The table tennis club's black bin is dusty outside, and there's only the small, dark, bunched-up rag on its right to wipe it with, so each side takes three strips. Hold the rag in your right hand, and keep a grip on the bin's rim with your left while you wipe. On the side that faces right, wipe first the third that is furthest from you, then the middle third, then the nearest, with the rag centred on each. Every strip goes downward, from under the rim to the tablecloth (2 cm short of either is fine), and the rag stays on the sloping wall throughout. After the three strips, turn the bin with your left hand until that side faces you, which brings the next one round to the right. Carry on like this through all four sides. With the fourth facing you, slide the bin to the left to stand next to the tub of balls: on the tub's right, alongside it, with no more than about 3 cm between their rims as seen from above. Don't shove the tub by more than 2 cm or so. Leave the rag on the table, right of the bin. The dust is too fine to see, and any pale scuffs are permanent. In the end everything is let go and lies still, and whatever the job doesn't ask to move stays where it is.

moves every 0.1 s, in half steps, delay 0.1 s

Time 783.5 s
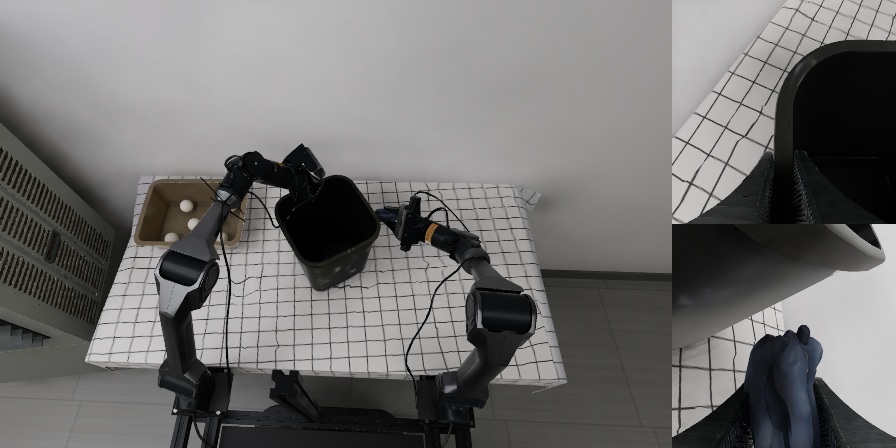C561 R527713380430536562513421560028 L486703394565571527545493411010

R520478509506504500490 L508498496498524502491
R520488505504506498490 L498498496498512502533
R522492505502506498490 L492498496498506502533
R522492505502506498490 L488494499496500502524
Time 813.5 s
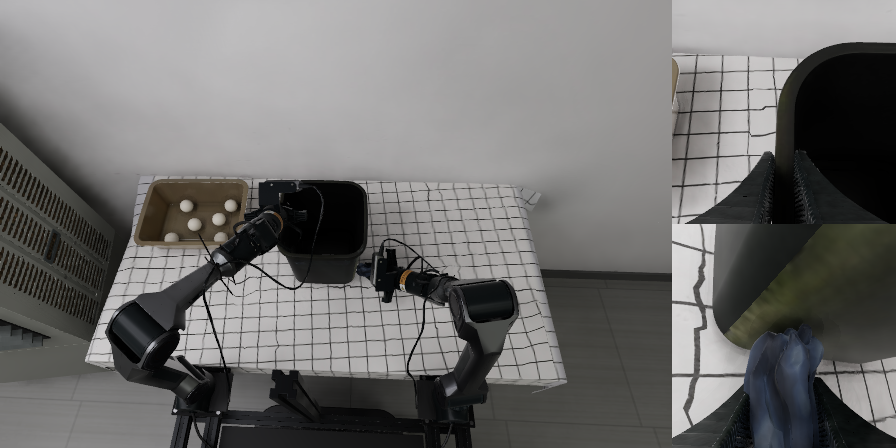C561 R515748353436560548508443582027 L461703378505570572600495498010

R488534491494494496490 L514518489494504502490
R488524491496494496490 L514518489494504502490
R510510492500494498490 L508504492496504502490
R533504488500492500490 L502490494
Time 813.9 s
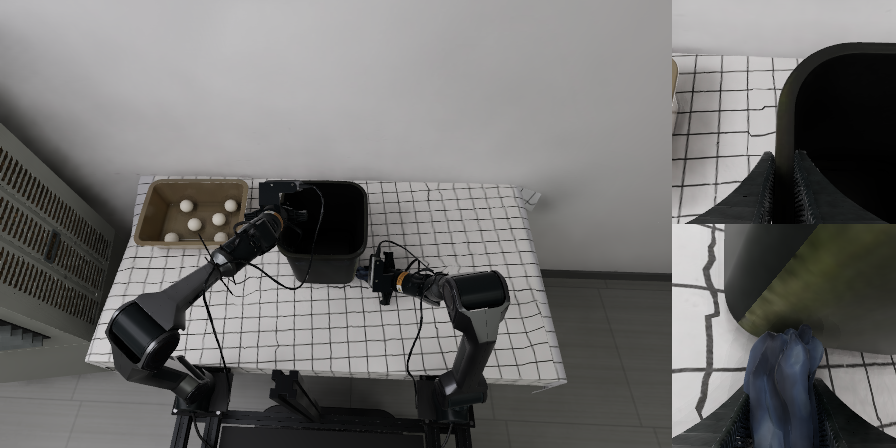C561 R515753353437563546508446584027 L461703378505570572600495498010

R554480503506496502490 L510488510496520502490
R567456519512500503490 L515484523498536502490
R566428543516506505490 L524486543500556504490
R544440536514506505490 L518486537502548504491
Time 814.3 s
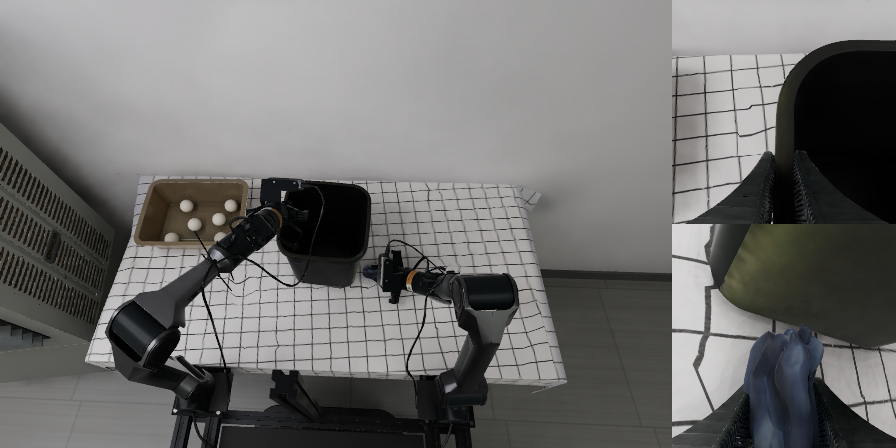C561 R521750355436560547506443582027 L464703379514572568599494486010

R540430544516506505490 L522486541504552504490
R529452527510504504490 L516488531504540502491
R530432545514504505490 L528486539504554502491
R529416559520504505490 L540486546502566500491
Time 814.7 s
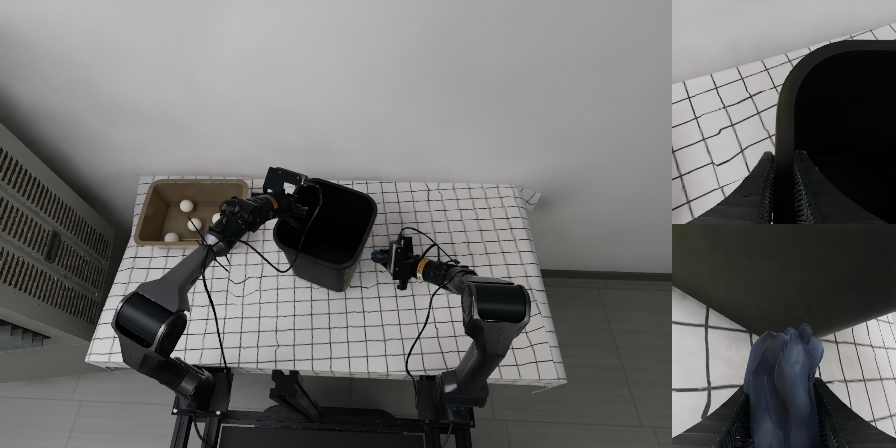C561 R526741362435554553509436577027 L469703385533572561591493459010

R528394573524504507490 L552486544502580502491
R524386577526504509490 L556484535502582500491
R517388569526502507490 L553486519502576500491
R513394563526502507490 L553486509500570500491
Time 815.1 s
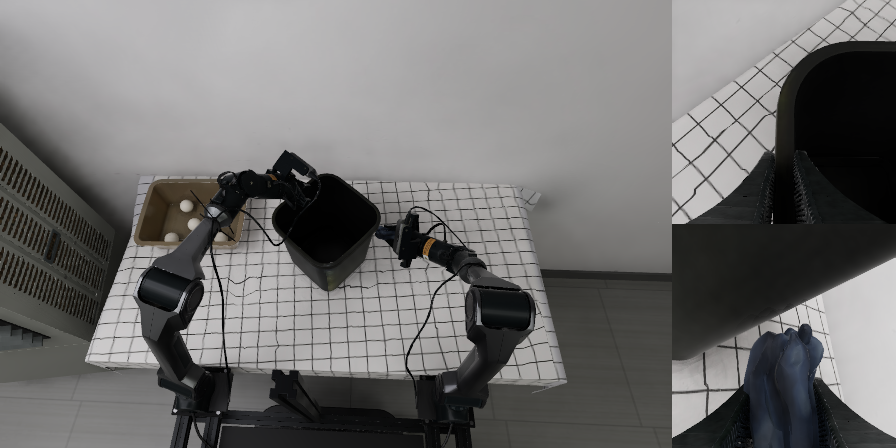C561 R528725374433544560512427567027 L478703393555571544567493426010

R512412545520502505490 L542492500498558502491
R512430531516502503490 L532496496498548502491
R511458516508502502490 L518498493498536502491
R512478505 L508498494498526502491
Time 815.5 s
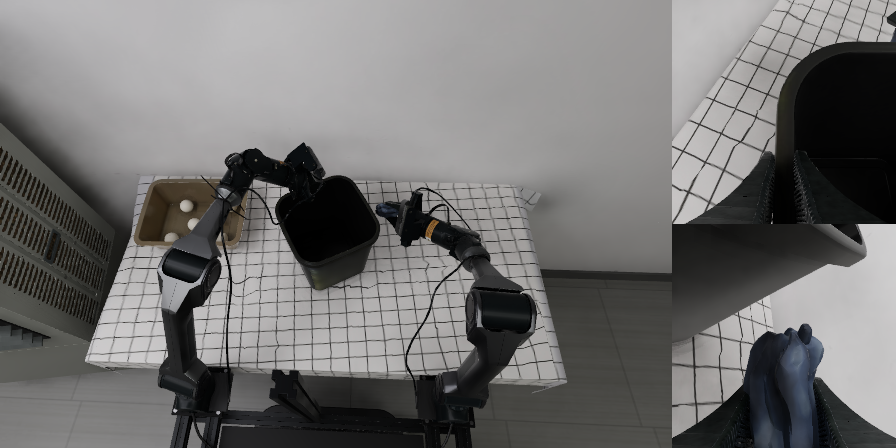C561 R528712382432534565515420558027 L487703394567570525541493409010

R512490499 L500498494498514504533
R512492499 L492500496498506504533
R512492499 L490494498498502502523
R512492499 L488472505
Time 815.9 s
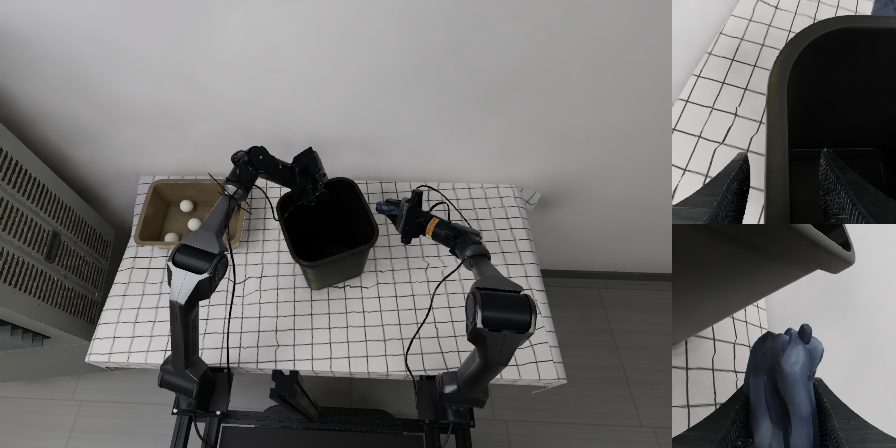C561 R527711383432534565515420558027 L489708392567573514531490405039

R512494499 L490462506506496498500
R510496500 L490460508506496498500
R506498500 L490462508506496498500
L494450504508496494500
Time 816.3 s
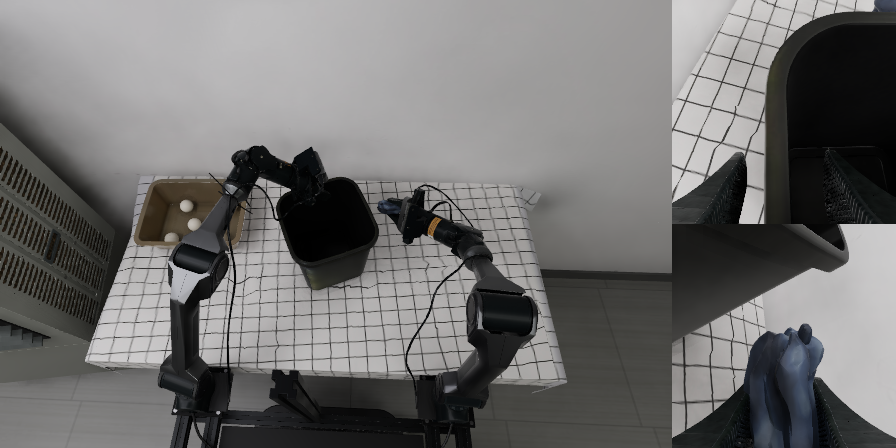C561 R529710383432534565515419557027 L489707393567573515530491405041

L494440504508494490500
L486438503505488488500
L482440501503480488500
L467454484502456490500
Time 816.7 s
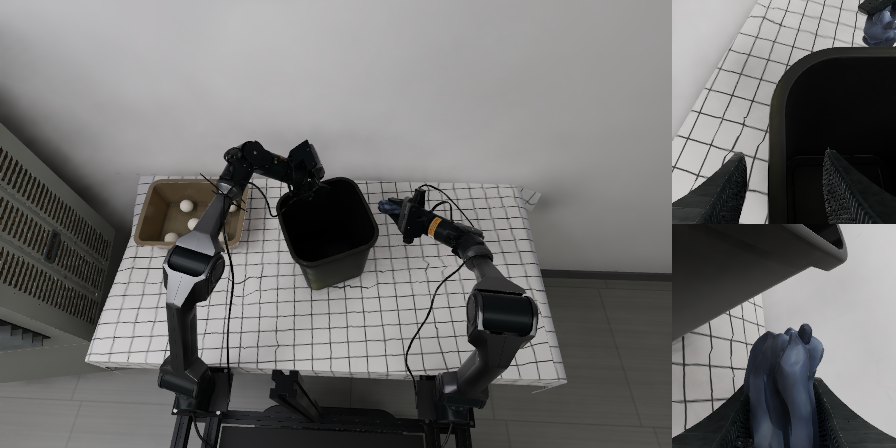C561 R529709383432534566515419557027 L488699393569570519533493406041

L457470476502432492500
L442482467504408494500
L436488461506396496500
L438496461504400498500
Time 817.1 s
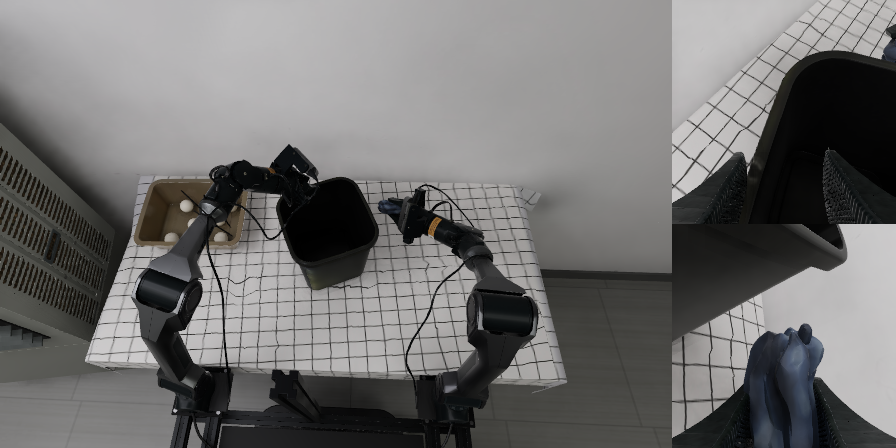C561 R529709383432534566515419557027 L480694386558569543565493425041

L451492472506422496500
L457496474506430498500
L465494478508442498500
L462498466506430498500
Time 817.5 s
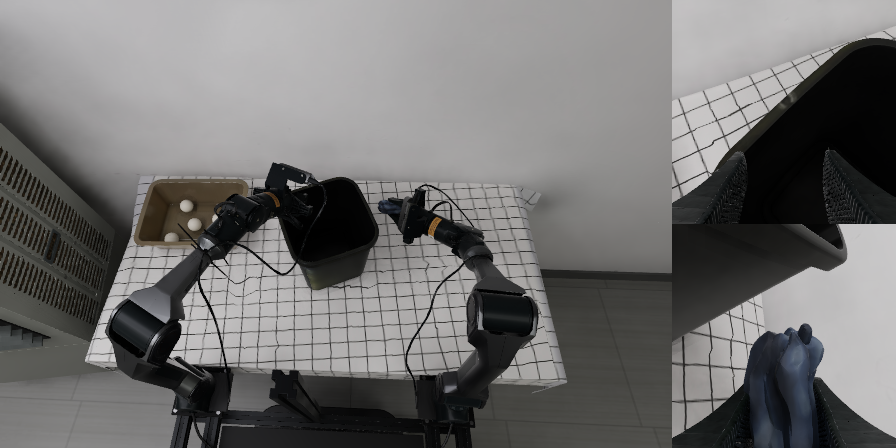C561 R529709383432534566515419557027 L471693380531569565592496461041

L467498472506444498500
L456502458504426498500
L454506452502422500500
L451508446502414500500
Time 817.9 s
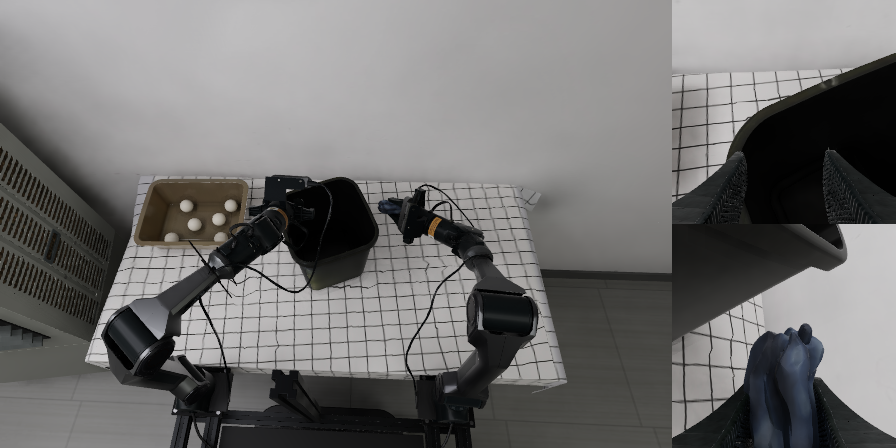C561 R529709383432534566515419557027 L466693373506567574600496496041

L462508460502434500500
L475508473502452500500
L487506489502474502500
L496504498502488502500
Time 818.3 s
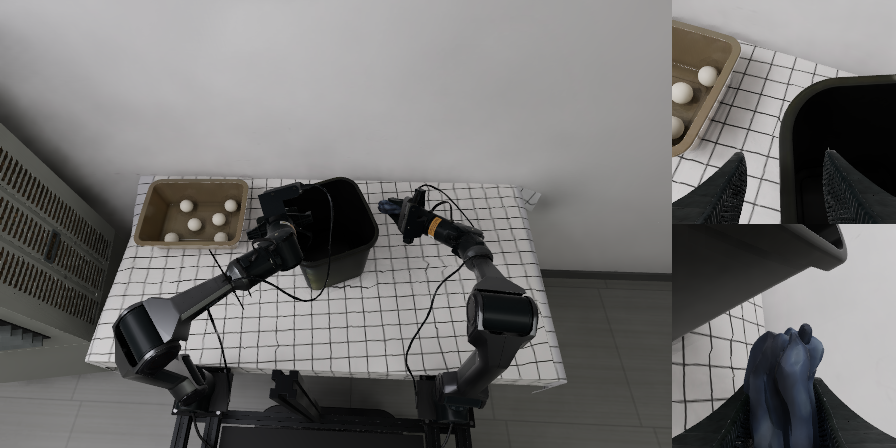C561 R529709383432534566515419557027 L460694366480567571595496531041

hold
L502502504
L502500504
L502500504
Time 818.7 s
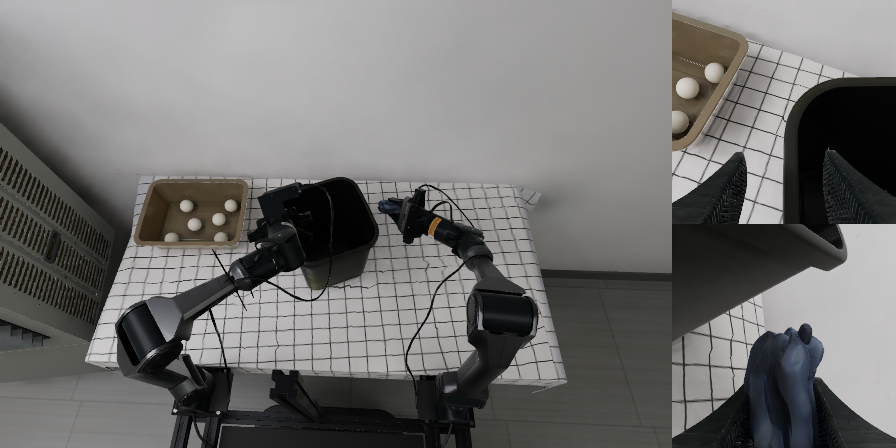C561 R529709383432534566515419557027 L459694366478567571594495534041

hold
hold
hold
hold
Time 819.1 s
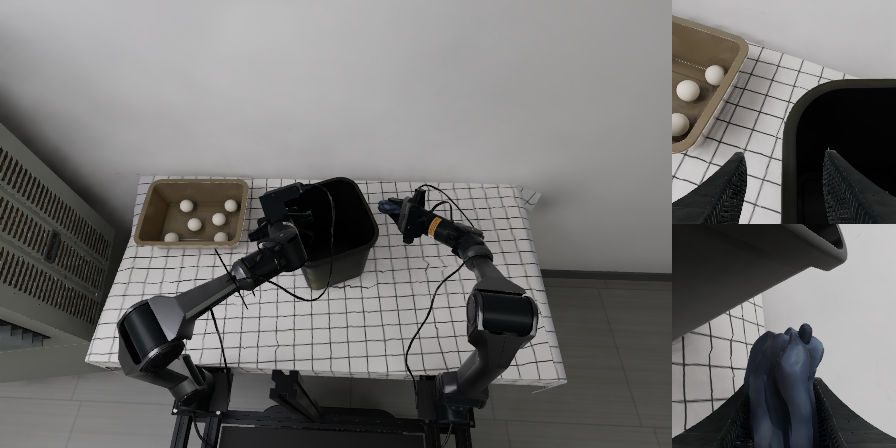C561 R529709383432534566515419557027 L460694366477566571594496534041

hold
L502532500494500498500
L506564500488500497500
L506570500488500497500
L506566500488500495500
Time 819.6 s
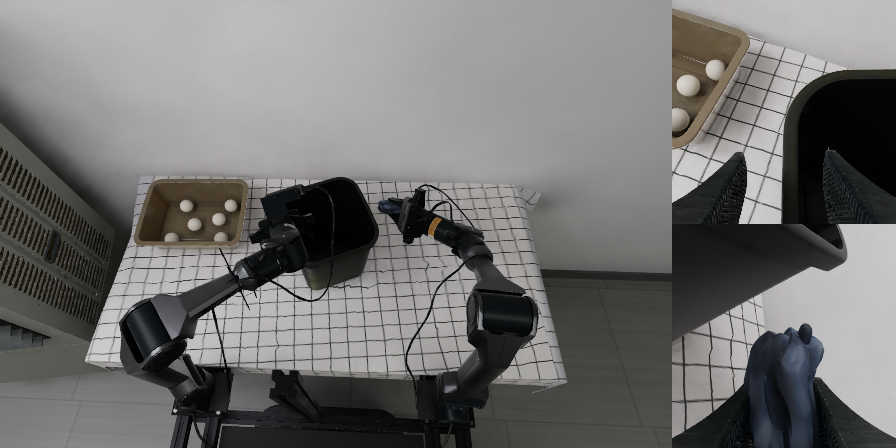C561 R529709383432534566515419557027 L460698366476568570594497535041

L504540502492500496460
L502522502496500496460
L500514500498500496474
L498512500498500498490
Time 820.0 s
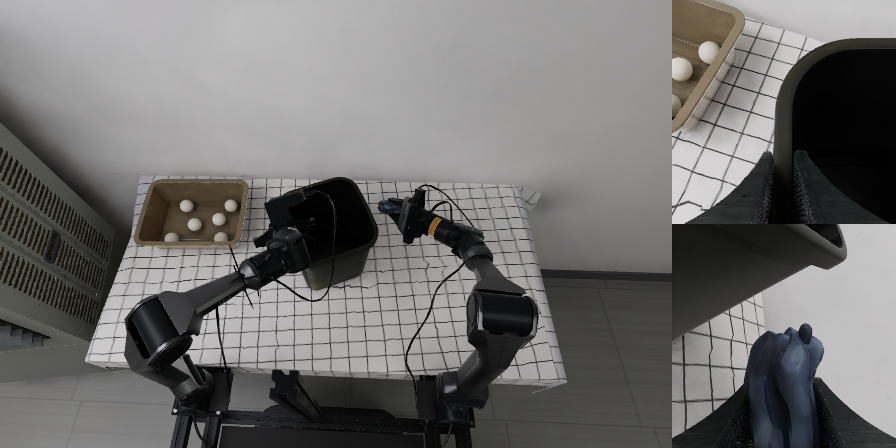C561 R529709383432534566515419557027 L461703366477570567593497536010

L498512498496502500490
L496512498496502500490
L496502510498514502490
L495492520498526502490
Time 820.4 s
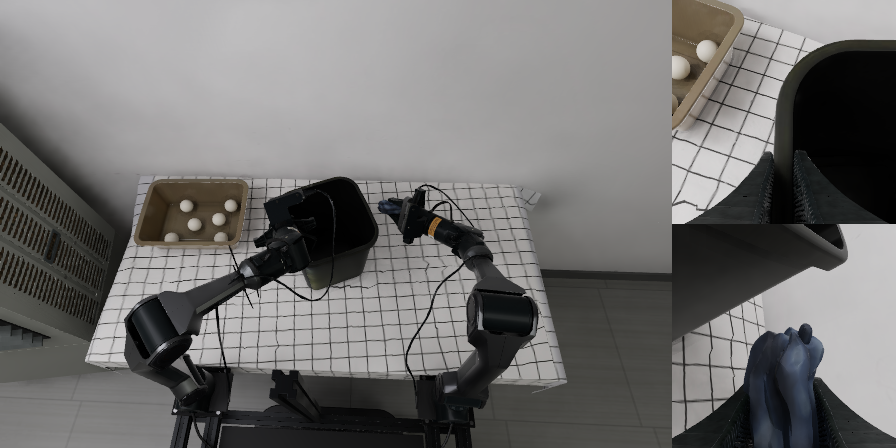C561 R529709383432534566515419557027 L461703366478570568593495535010

L500492538498548502490
L506492550498564504490
R484498501502498500490 L514496543500560504490
R470496503502494500490 L518498531500550504491
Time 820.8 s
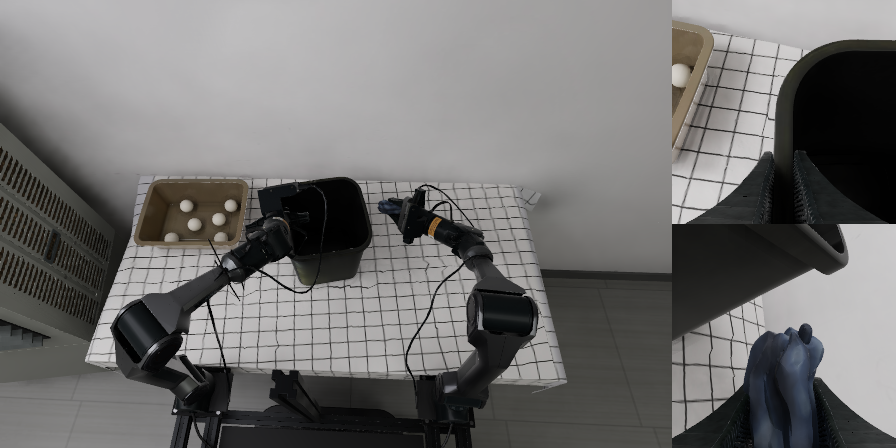C561 R529709383432534566515419557027 L459702374493571570599495514010

R456494504502492500490 L523516511498532502491
R446492507504490500490 L522530497498520502491
R448496510502492500490 L518528491498510502491
R453500512500494500490 L512522491498506504491
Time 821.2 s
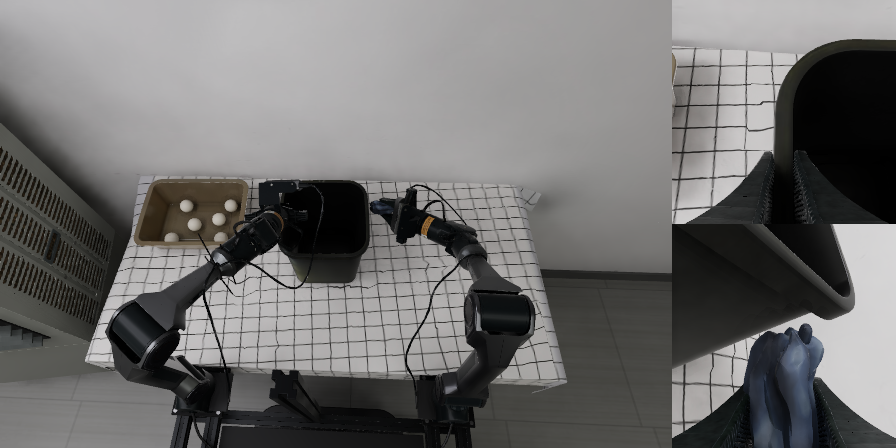C561 R522708382429533562512419557027 L461703377506571571600493499010

R469504512 L508522492496506506491
R482504509 L508522490496506506491
R484502505 L510520490496506506491
R484502505 L510522490494506506491
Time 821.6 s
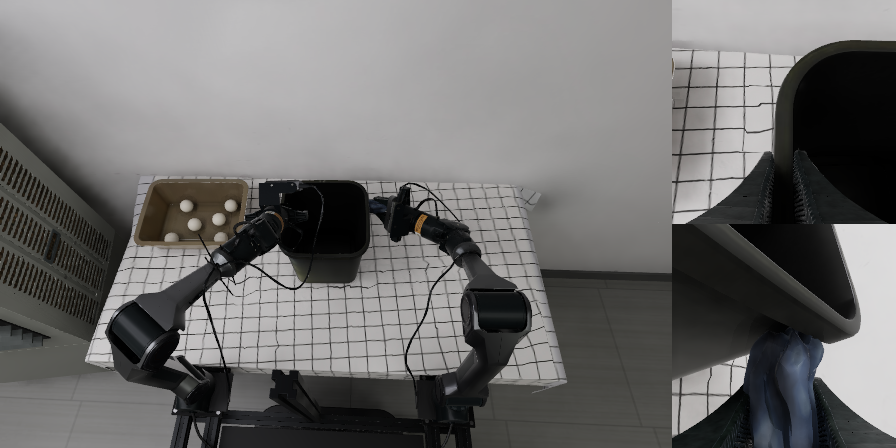C561 R520708383429534562511418557027 L461703377506570571600493499010

R484500505 L508522490496506506491
R484500505 L508520490496506506491
R486500501 L508520492496506506491
R488500499 L510520492496506506491
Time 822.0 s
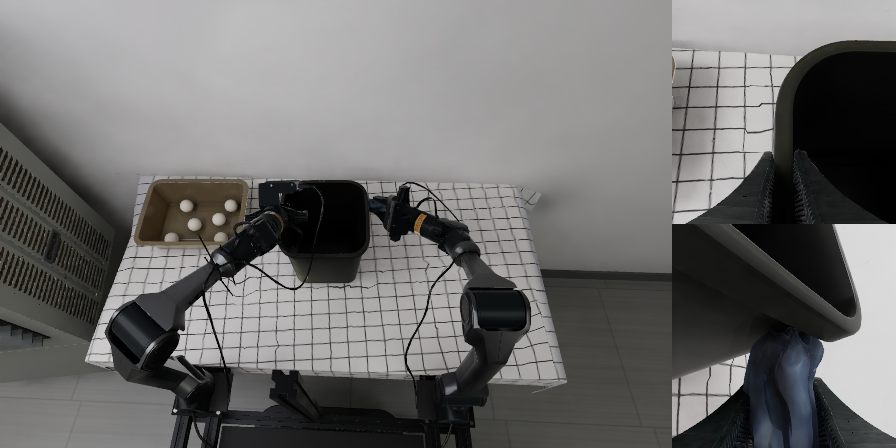C561 R519709384429534562511419557027 L461703377506570571600493499010

R488498499 L510520492496506506491
R490498498 L510520492494506506491
R492498496 L510520492494506506491
R492498496 L510520492496508506491
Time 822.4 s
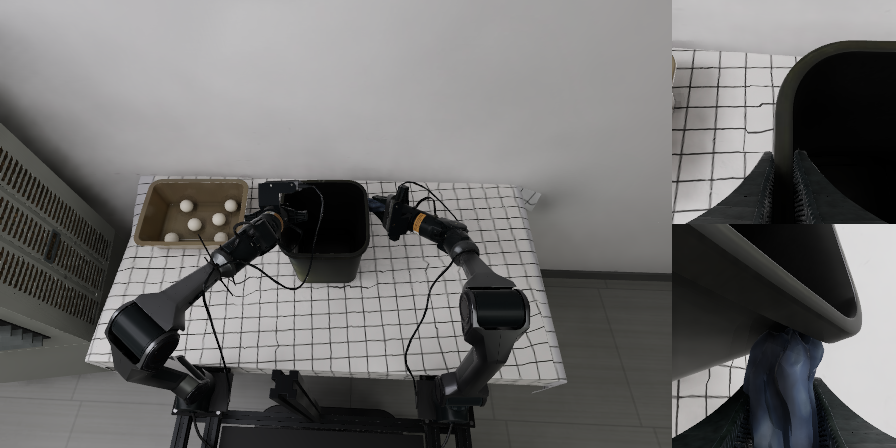C561 R519709384429534562512419557027 L461703377505570571600493500010

R492498496 L510518492496508508491
R492516496496498500490 L510520492496508508491
R490534496492498498490 L510520492494506506491
R488568497482498497490 L510520492494508506491
R486600495474498493490 L512520489496508506491
R482624491467498490490 L514520491496508506491
R483632489467496488490 L514520491496508506491
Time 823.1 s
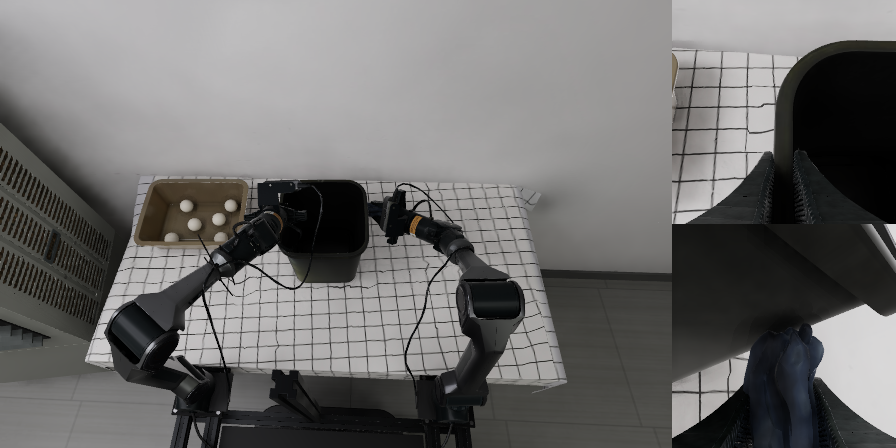C561 R518719385431540560512425565027 L461703377505570571600493500010

R483630487469496487490 L514520489496508506491
R483628485469496487490 L516520489496508506491
R485612487473498487490 L516520489494508506491
R487596487477498489490 L516520489494508506491
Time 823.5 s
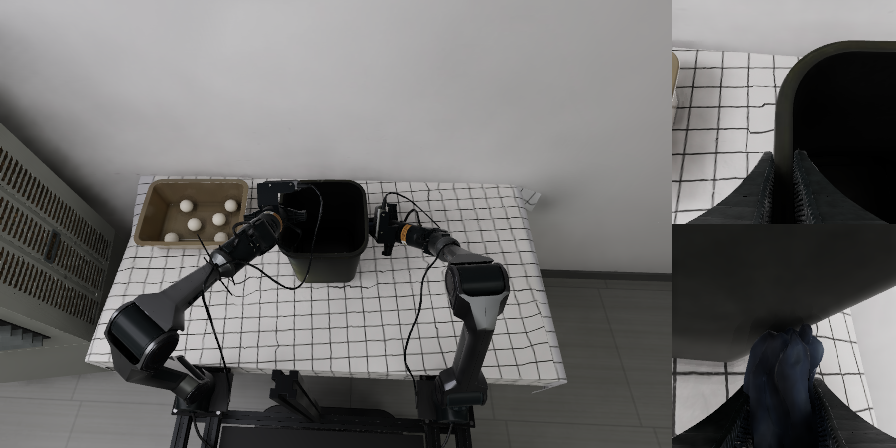C561 R516740384434554552509437577027 L460703377505570571600493500010

R489572488484498491490 L516520489496508506491
R489556488488496493490 L514518491496508506491
R492538490492496494490 L514518491496508506491
R492528490494496496490 L514518491496508506491
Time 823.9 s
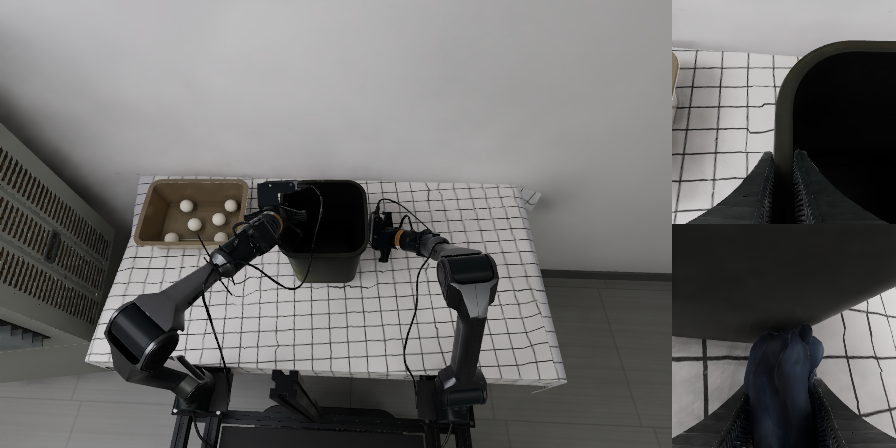C561 R516752384438562547508445583027 L461703377505570571600493500010

R516510489498494498490 L514518491496508506491
R539498488500494500490 L514518491496508506491
R553436469516492507490 L514518491496508506491
R560374451531492513490 L512518491496506506491
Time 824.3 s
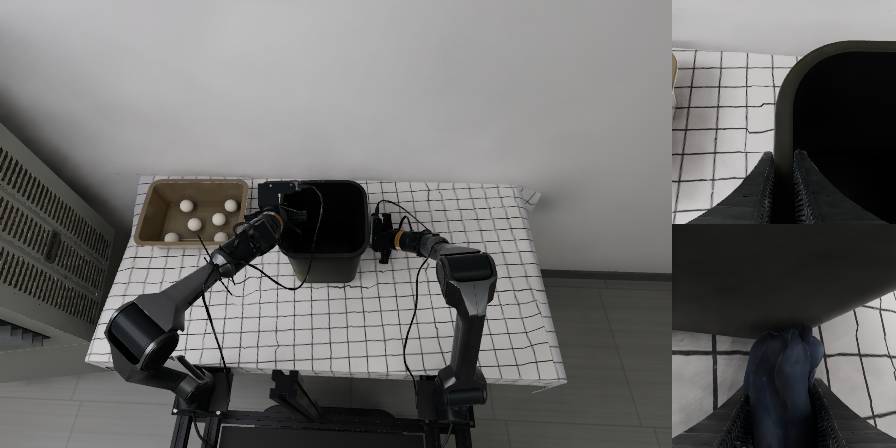C561 R517753383436562545506446584027 L461703377506570571600493499010

R553320439547494514490 L508518494494504506491
R541296438555496515490 L502518494494502506491
R523314441551498514490 L500518494494502506491
R513336445545502510490 L500516496496502506491
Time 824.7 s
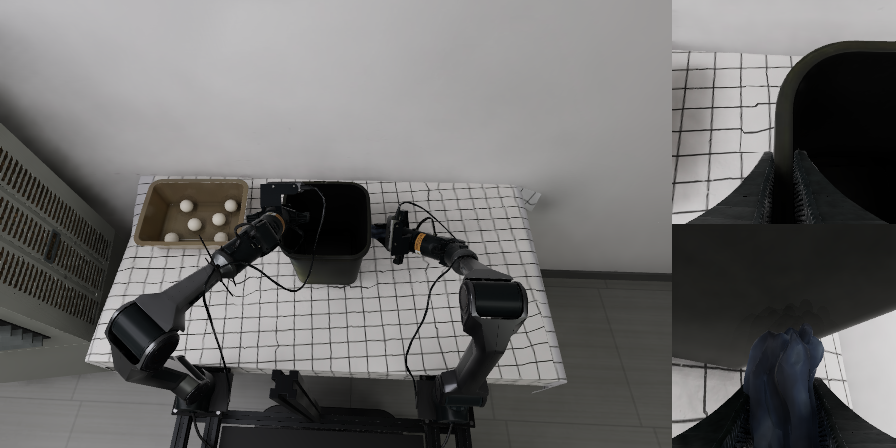C561 R521724373428544554508428569027 L462703377507570571600493497010

R486402467526504505490 L500516496496502506491
R465454488514506501490 L500518496494502506491
R474514499498506498490 L500518494494502506491
R478540497490502496490 L502518494494502506491
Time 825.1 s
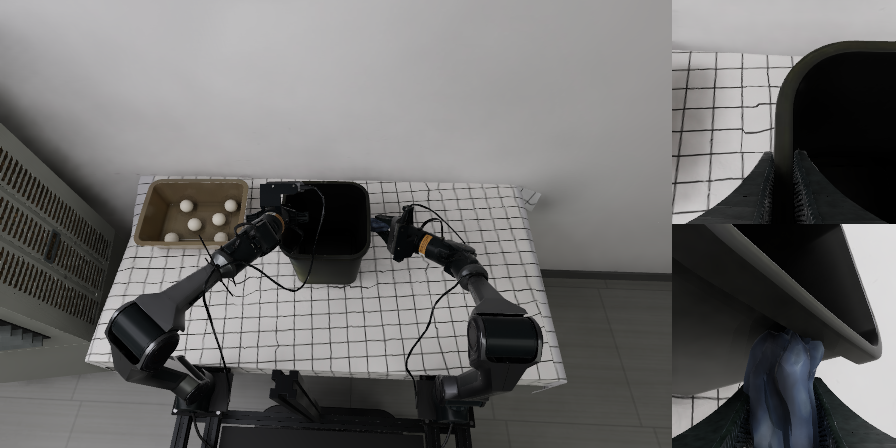C561 R520708369429533562512419557027 L462703377506570571600493498010

R479574489482496495490 L506518494496504506491
R477604485474494493490 L508516494496504504491
R475626479470492491490 L508518494496504504491
R475636477467492490490 L508518492494504504491
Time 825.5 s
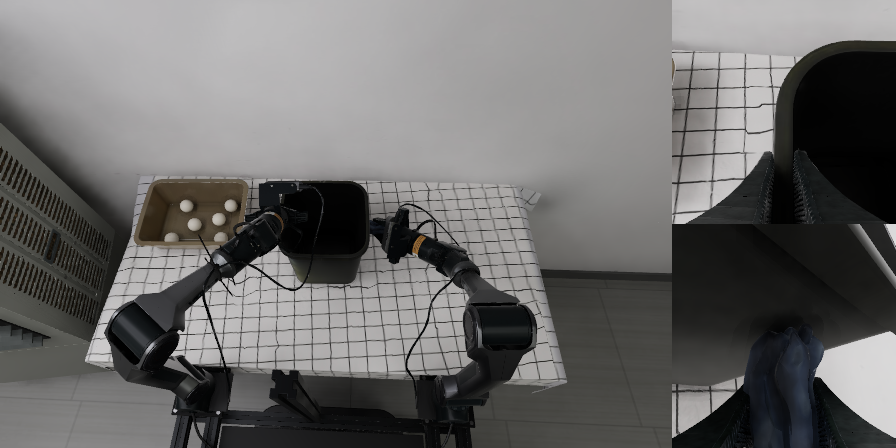C561 R519718371432540561513424564027 L461703377506570571600493499010

R477636475467494488490 L508518492494504504491
R477634475467494488490 L508516492496504504491
R479616477473496489490 L510516492496504504491
R481598481478496491490 L510518492496504504491
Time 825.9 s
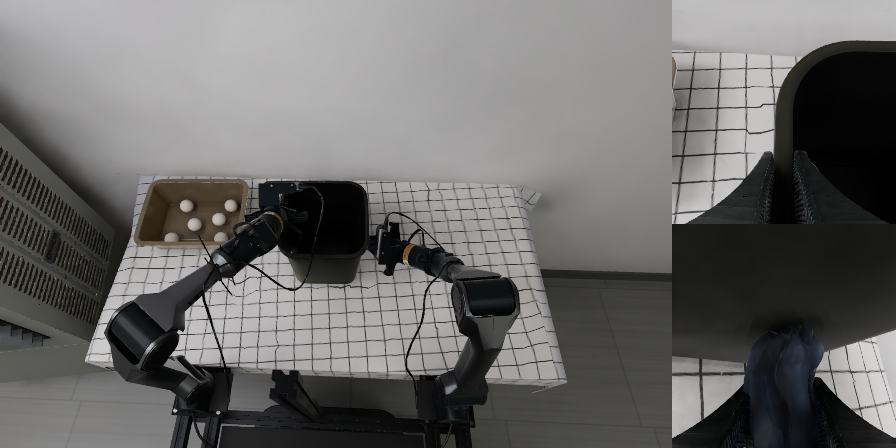C561 R517740370435555552510438578027 L461703377505570571600494499010

R483570487486494493490 L510518494496504504491
R485552489490494494490 L510518494494504504491
R485534489494494496490 L510518492494504504491
R488524491496494498490 L510516494496504504491
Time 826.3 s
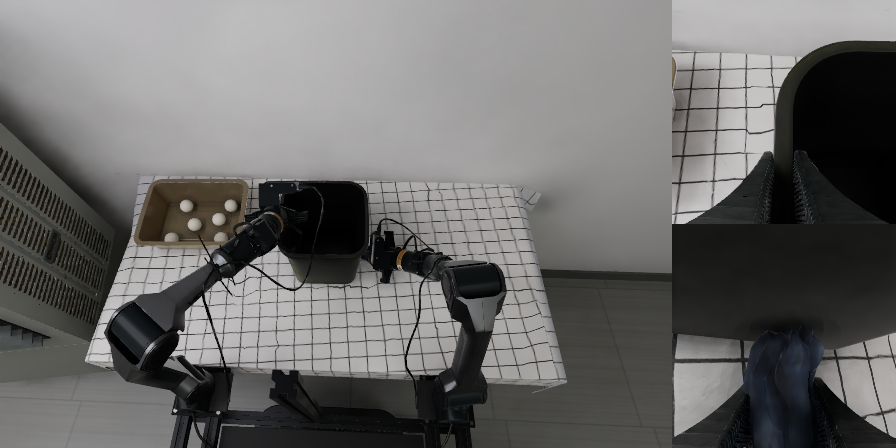C561 R516752369438563547509446584027 L461703377505570571600494499010

R510508490500492500490 L510518494496504504491
R531498488502492500490 L510518492496504504491
R545436470518490505490 L510518492496504504491
R554376451533490510490 L510518494494504504491
